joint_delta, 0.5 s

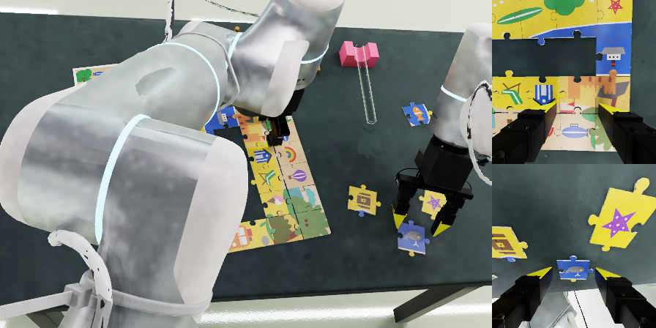R joints 31 -39 -26 109 -11 16 39, 471 -272 26, -49 12 -86, -23 -97 0, 65. L joints -33 -79 39 67 4 37 -121, 687 -1 19, 0 0 -100, 99 15 0, 58. Camera 145 206 850, 48 -16 -86, -7 -99 15

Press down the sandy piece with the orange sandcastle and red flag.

R500500500500500500500501 L506514504512502507514458
